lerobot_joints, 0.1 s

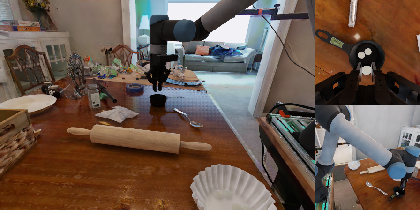R joints -211 -63 96 -124 -90 -167, 603 -203 89, 0 -1 -100, 68 73 0, 18. Camera 438 539 329, 20 -89 -40, -97 -23 3
{"j1.pos": -210.7, "j2.pos": -62.6, "j3.pos": 96.3, "j4.pos": -123.6, "j5.pos": -90.2, "j6.pos": -167.5, "grip.pos": 21}

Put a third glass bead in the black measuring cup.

{"j1.pos": -210.7, "j2.pos": -60.6, "j3.pos": 97.8, "j4.pos": -127.0, "j5.pos": -90.2, "j6.pos": -167.5, "grip.pos": 0}
